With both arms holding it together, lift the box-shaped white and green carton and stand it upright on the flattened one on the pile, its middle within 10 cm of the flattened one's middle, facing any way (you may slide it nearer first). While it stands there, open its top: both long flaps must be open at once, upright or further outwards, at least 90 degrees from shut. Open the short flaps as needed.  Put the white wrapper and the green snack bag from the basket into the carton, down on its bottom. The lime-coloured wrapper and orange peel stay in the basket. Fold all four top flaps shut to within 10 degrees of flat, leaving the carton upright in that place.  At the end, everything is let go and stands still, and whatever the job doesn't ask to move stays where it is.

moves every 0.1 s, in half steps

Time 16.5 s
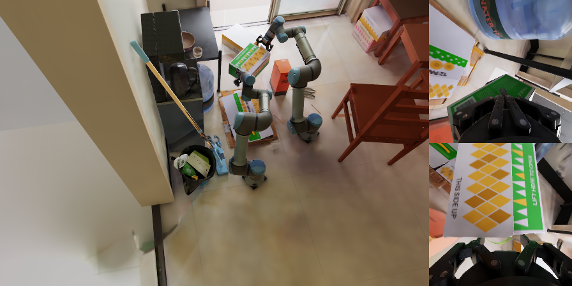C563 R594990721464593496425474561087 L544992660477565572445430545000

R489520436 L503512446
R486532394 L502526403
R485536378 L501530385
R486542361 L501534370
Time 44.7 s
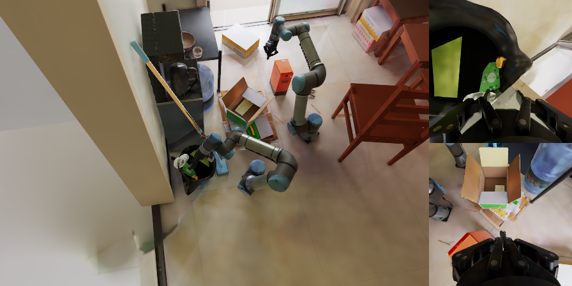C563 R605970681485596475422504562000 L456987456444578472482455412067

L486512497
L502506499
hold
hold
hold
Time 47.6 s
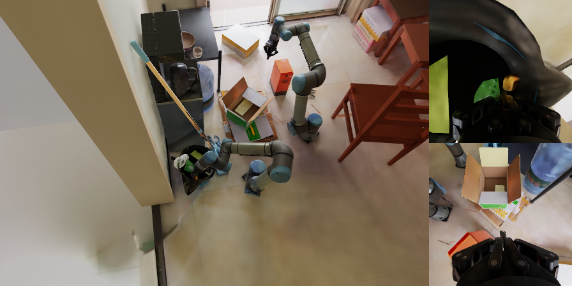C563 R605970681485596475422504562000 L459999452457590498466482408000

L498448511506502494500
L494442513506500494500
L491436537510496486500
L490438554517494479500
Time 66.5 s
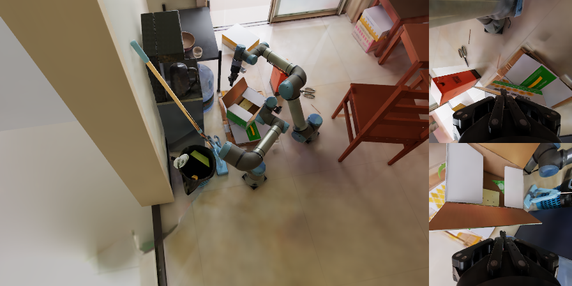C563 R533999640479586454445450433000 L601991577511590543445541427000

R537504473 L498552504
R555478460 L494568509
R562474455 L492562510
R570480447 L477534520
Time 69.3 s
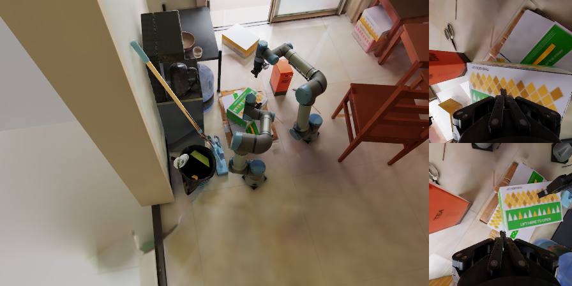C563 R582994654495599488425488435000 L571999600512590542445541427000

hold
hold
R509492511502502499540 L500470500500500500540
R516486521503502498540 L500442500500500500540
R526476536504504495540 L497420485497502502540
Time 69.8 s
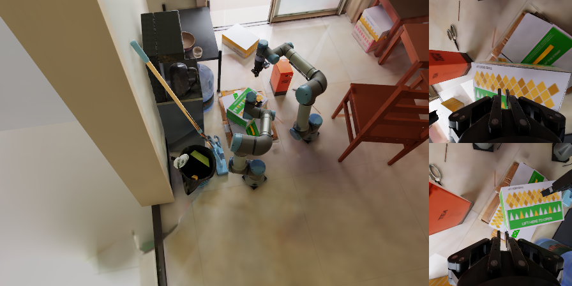C563 R583992656496599489424489435019 L571999600512590542445541427019

R530470542506506494540 L494424468492502505540
R538466551506508494540 L486422430480504510540
R540466555507508493540 L483422404474504515540
R537470550506506494535 L479422383469504515536
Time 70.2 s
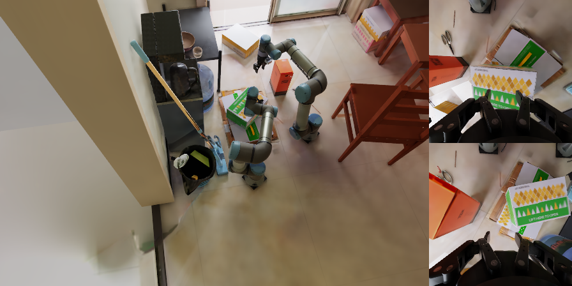C563 R589987664498600492422494438064 L569995589507594532442530425064

R531474544506504494522 L479424383470504517523
R522482531502504496510 L482440407475502514510
R518486524502504496500 L486456430480502510500
R509494513 L493482467491500504500
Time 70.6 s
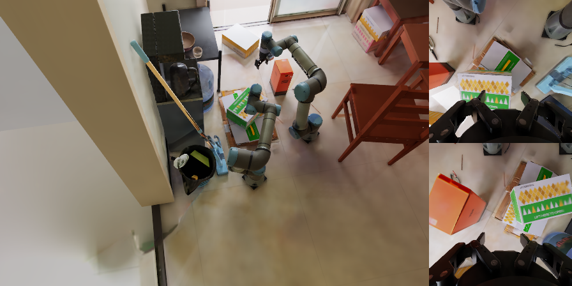C563 R594982670501600495420498440087 L565983571499599516439512422087

R504498507 L498492487
hold
hold
hold
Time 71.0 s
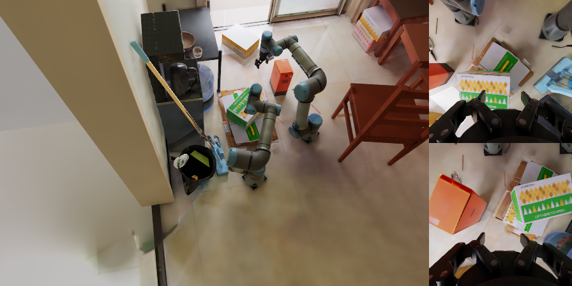C563 R594982671502600495420498441087 L565983570499599515439511422087

hold
hold
hold
hold
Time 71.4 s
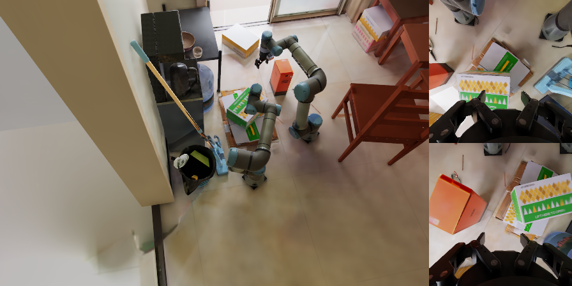C563 R594982671502600495420498441087 L565983570499599515439511422087

hold
hold
hold
hold
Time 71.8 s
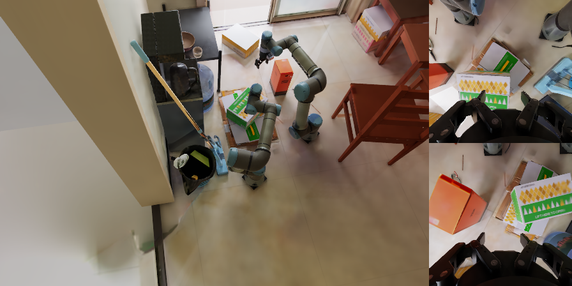C563 R594982671502600495420498441087 L565983570499599515439511422087

hold
hold
hold
hold
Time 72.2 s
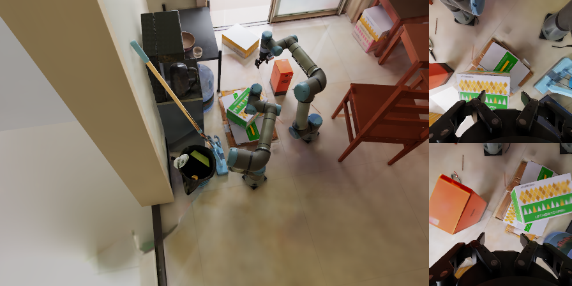C563 R594982671502600495420498441087 L565983570499599515439511422087

done
